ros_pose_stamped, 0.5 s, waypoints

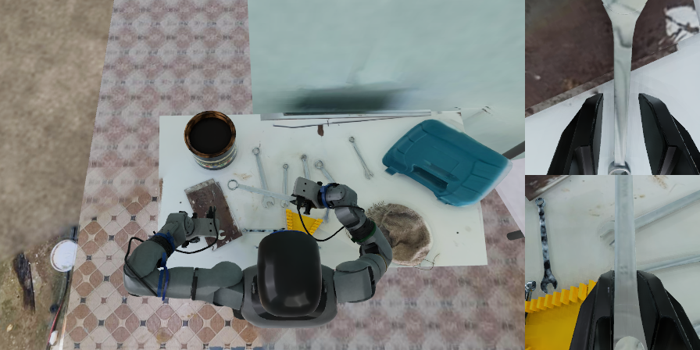R 249 -44 75, 17 70 -70, 96 -27 -3, 15. L 163 246 16, -2 -14 -99, -100 2 1, 25. Camera -24 59 1109, 32 -1 -95, -3 -100 0
right_pose: {position: {x: 0.2492, y: -0.0439, z: 0.0746}, orientation: {x: -0.737, y: -0.553, z: -0.302, w: 0.245}}
right_gripper: {position: 0.0155}
left_pose: {position: {x: 0.1629, y: 0.2458, z: 0.0162}, orientation: {x: 0.700, y: -0.711, z: 0.043, w: 0.053}}
left_gripper: {position: 0.0252}

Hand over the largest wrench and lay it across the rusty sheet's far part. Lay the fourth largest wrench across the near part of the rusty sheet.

right_pose: {position: {x: 0.2505, y: -0.0448, z: 0.0758}, orientation: {x: -0.736, y: -0.554, z: -0.305, w: 0.242}}
right_gripper: {position: 0.0000}
left_pose: {position: {x: 0.1639, y: 0.2446, z: 0.0491}, orientation: {x: 0.698, y: -0.713, z: 0.046, w: 0.052}}
left_gripper: {position: 0.0270}
